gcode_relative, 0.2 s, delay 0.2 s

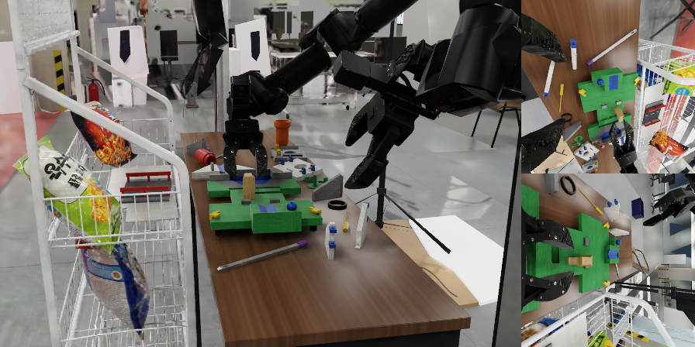R 480 -109 84, 9 89 -45, 99 -11 -1, 41. L 357 153 162, 31 -56 -77, -28 -82 49, 92. Camera 698 1046 438, -20 -94 -29, -98 21 0

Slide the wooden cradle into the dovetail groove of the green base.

T1 G91 G1 X0.6 Y10.0 Z-3.9 A0.0 B0.0 C0.0 S39.7
